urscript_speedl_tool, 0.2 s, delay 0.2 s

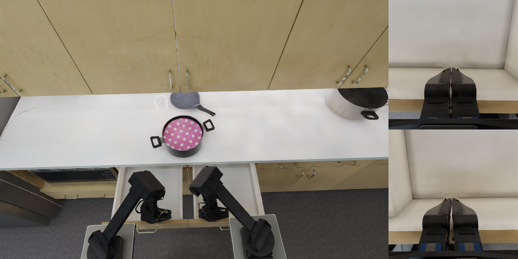R 87 1246 250, -1 97 23, 100 1 3, 0. L -199 1244 241, -1 97 23, 100 0 5, 0. Camera 1179, -1 84 54, 100 1 0

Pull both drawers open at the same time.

speedl(in_tool([-0.030, -0.001, -0.006, -0.02, -0.08, -0.01]), a=5) # right
rq_move(255) # right
speedl(in_tool([-0.030, 0.001, -0.007, 0.03, -0.06, -0.02]), a=5) # left
rq_move(255) # left
